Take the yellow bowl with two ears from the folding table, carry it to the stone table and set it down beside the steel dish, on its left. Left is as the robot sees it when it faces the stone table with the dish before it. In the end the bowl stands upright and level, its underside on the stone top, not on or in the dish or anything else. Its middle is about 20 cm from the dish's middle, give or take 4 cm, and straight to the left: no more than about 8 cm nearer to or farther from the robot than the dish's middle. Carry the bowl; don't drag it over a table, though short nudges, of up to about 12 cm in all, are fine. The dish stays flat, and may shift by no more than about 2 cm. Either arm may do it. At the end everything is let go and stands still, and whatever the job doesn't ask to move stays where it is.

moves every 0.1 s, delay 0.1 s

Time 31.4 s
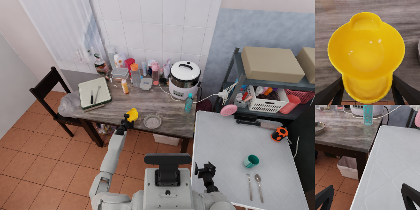C551 R570794357495531595600500505090e560781197 L427817461518552584598499479061e403795308

L497504501
L497505501
L497507501
L497504500
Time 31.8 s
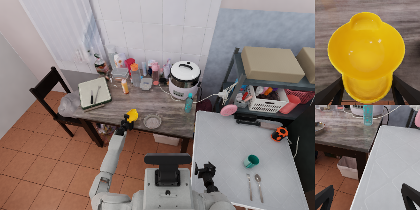C551 R570794357495531595600500505090e560781197 L427819461518551584598499479061e403795308

L497501500
L498499500
L498498501
L498498501
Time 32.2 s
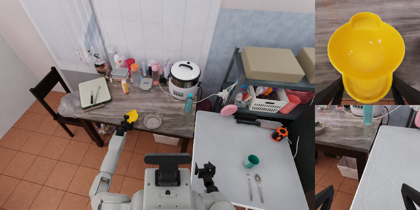C551 R570794357495531595600500505090e560781197 L426820461518552584598500479061e403795307

L499498501
hold
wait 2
L500500500500500500521
L500500500500500500521
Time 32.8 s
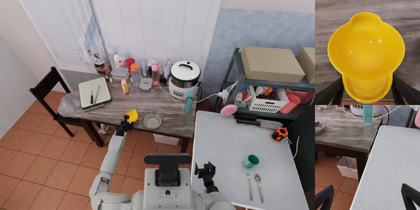C551 R570794357495531595600500505090e560781197 L426820461518551584598500479067e403795307

L500500500500500500515
hold
hold
hold
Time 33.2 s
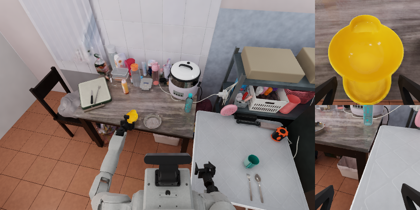C551 R570794357495531595600500505090e560781197 L427820461518551584598500479081e403796307

hold
L497492489500500500505
L495484479500500500505
L492471470
L489465467
L490460470
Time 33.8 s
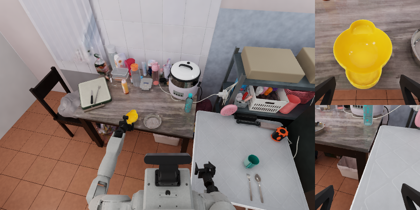C551 R570794357495531595600500505090e560781197 L426811453519551584597500478085e399795301

L493459474
L496477485
L499494494e492496496
L498504499e495497499
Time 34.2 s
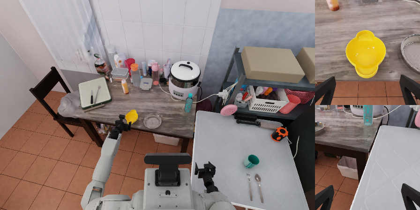C551 R570794357495531595600500505090e560781197 L423797446519550585598500478085e394794295

L499504499
L497500500
L497500500
hold
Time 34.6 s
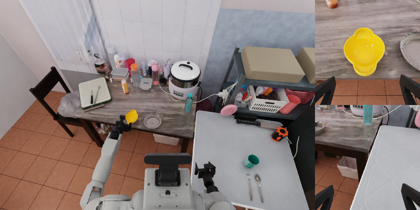C551 R570794357495531595600500505090e560781197 L424798445519551584597500478085e393794295

hold
hold
hold
hold
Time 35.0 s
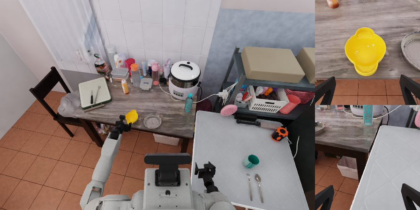C551 R570794357495531595600500505090e560781197 L424798445519551584598501478085e393794295

hold
hold
hold
hold
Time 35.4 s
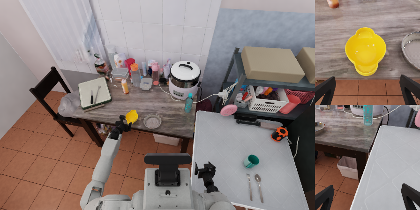C551 R570794357495531595600500505090e560781197 L424798445519551584598501478085e393794295

hold
hold
hold
hold
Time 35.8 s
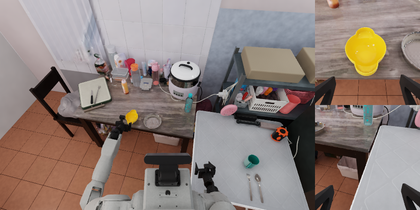C551 R570794357495531595600500505090e560781197 L424798445518551584598501478085e393794295

hold
hold
hold
hold
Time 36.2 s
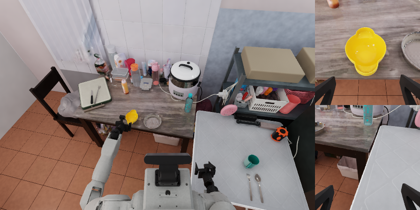C551 R570794357495531595600500505090e560781197 L424798445518551584598501478085e393794295

done
